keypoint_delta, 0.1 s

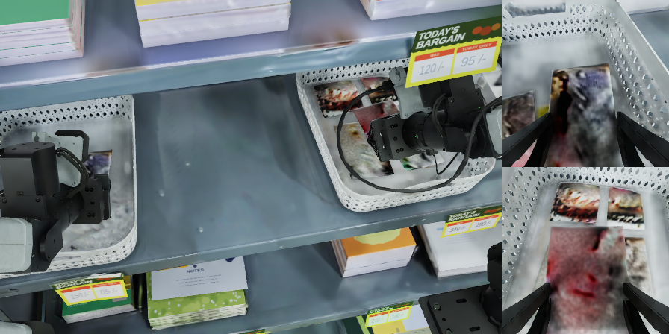R 235 636 571, -23 74 64, 94 -1 35, 69. L -263 645 468, 1 61 79, 100 0 -1, 66. Camera 695, 0 79 62, 100 0 0

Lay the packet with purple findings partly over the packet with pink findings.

R479478488528476548527475514 L500500500496500500504500500
